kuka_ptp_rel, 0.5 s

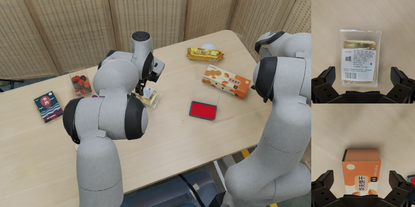R joints -15 18 -22 -127 42 139 23, 473 -540 120, 25 23 -94, -69 72 0, 85. L joints -16 36 -10 -98 6 132 58, 610 -38 104, -1 -2 -100, -74 67 0, 85. Camera -148 153 1219, 50 -16 -85, -31 -95 0

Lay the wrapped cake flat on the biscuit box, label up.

R: PTP_REL {A1 0.11, A2 -0.45, A3 -0.06, A4 -0.33, A5 -0.13, A6 0.01, A7 0.17}
L: PTP_REL {A1 0.19, A2 0.25, A3 -0.23, A4 0.03, A5 0.29, A6 0.19, A7 -0.18}
